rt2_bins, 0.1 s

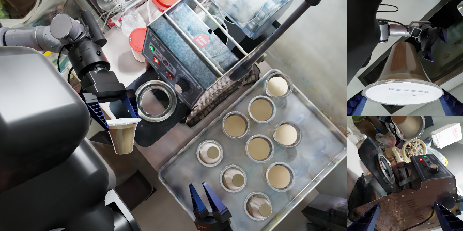R 192 -286 254, 23 97 4, 37 -13 92, 77. L 152 -43 320, -23 -97 4, 63 -18 -76, 95. Camera 191 -191 951, 11 13 -99, 76 -65 0

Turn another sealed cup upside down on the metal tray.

0 121 127 136 147 144 118 63 136 108 130 127 135 136 28
